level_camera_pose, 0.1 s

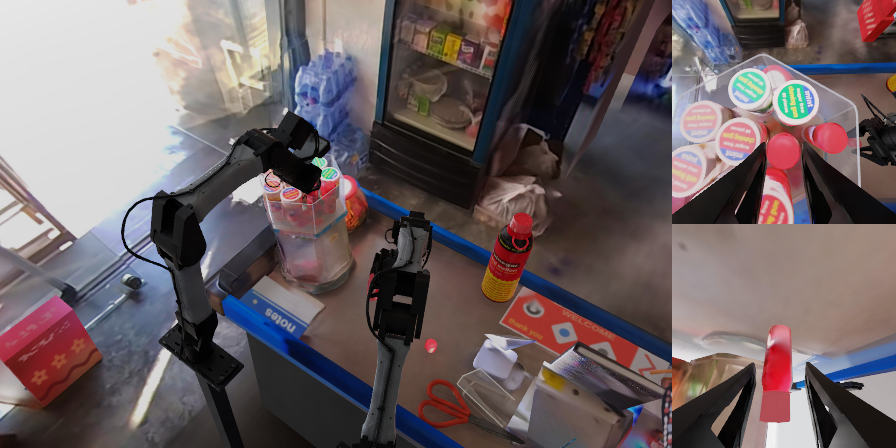R 96 1143 841, -47 88 9, -14 3 -99, 55. L -61 922 988, 35 81 46, 79 0 -61, 39. Camera 1198, 0 74 68, 100 0 0
R524786460453588509486503401055 L485731497535581546579500439039

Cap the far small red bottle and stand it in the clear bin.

R528781459453588508485501401086 L485730497536581546579500439038
